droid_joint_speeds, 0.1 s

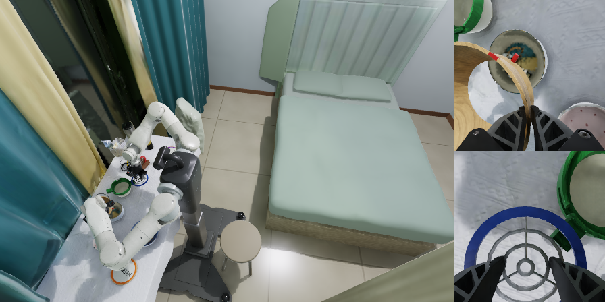R joints 28 -52 -52 -108 73 37 22, 375 -135 101, 3 17 -98, 98 -20 0, 47. L joints 7 -29 -1 -107 5 7 -67, 448 182 166, 24 -19 -95, -74 59 -31, 3. Camera -374 658 1519, 10 -62 -78, -99 -16 0

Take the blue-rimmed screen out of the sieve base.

[0.09, 0.13, -0.11, -0.21, -0.15, -0.03, -0.03, 0.98, 0.00, 0.00, 0.00, 0.00, 0.00, 0.00, 0.00, 1.00]
